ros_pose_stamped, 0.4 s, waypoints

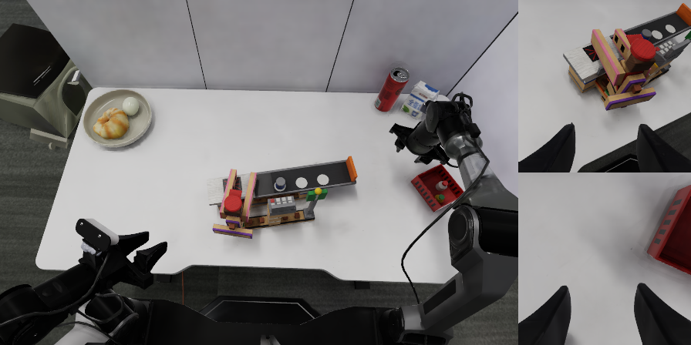R 407 -362 129, 17 -10 -98, -59 -81 -1, 41. L 122 212 261, 60 -48 -64, -43 -87 25, 40. Camera 2 0 859, 42 3 -91, 4 -100 -1
right_pose: {position: {x: 0.4067, y: -0.3624, z: 0.1294}, orientation: {x: 0.946, y: -0.310, z: 0.095, w: 0.024}}
right_gripper: {position: 0.0414}
left_pose: {position: {x: 0.1224, y: 0.2122, z: 0.2612}, orientation: {x: 0.891, y: -0.154, z: 0.375, w: 0.205}}
left_gripper: {position: 0.0404}

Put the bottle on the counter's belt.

right_pose: {position: {x: 0.3883, y: -0.4266, z: 0.1047}, orientation: {x: 0.907, y: -0.411, z: 0.087, w: 0.037}}
right_gripper: {position: 0.0422}
left_pose: {position: {x: 0.1226, y: 0.2123, z: 0.2613}, orientation: {x: 0.892, y: -0.152, z: 0.374, w: 0.206}}
left_gripper: {position: 0.0399}
